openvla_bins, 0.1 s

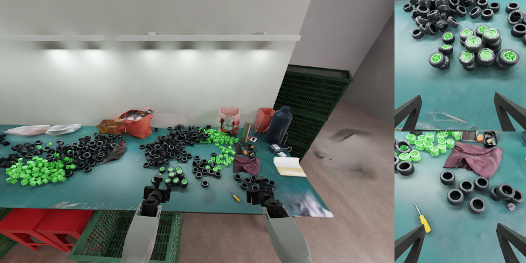R 332 338 793, 4 3 100, 99 -11 -4, 89. L -213 326 790, -7 2 100, 99 13 7, 89. Base. Head 0 36. Camera 888, 0 -81 -59

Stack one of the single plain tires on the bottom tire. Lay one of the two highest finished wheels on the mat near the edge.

128 128 128 128 128 128 252 128 128 128 128 128 128 253 132 128 128 128 128
